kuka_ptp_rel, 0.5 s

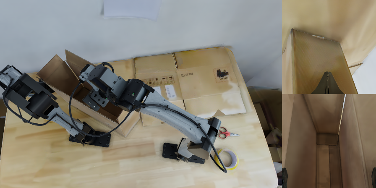R joints 71 90 99 -52 2 3, 146 173 320, 27 67 -69, 92 -38 -1, 97. L joints 63 108 75 -81 31 -30, 190 417 95, 30 -54 -79, 95 23 21, 0. Camera -99 -40 970, 36 6 -93, 16 -99 0

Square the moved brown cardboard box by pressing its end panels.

R: PTP_REL {A1 0.30, A2 -5.69, A3 5.68, A4 -8.26, A5 -0.31, A6 -0.84}
R: GRIP(17.0)
